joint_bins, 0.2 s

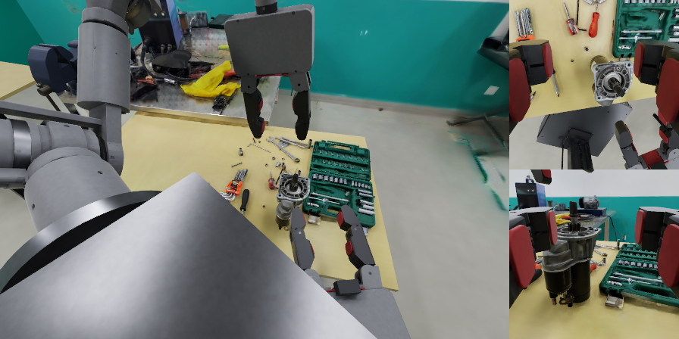R joints 114 -74 -14 101 -80 -53 -77, 430 130 202, 66 75 3, 75 -66 -1, 106. L joints -50 57 27 -76 -133 95 -68, 521 349 293, 8 -16 -98, 44 -88 18, 106. Torso joints 476. Base. Head 46 48. Camera 118 44 690, 47 48 -75, 71 -70 0

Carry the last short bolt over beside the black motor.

128 128 128 128 128 128 128 253 126 113 129 129 129 127 150 255 128 128 128 128 128 128
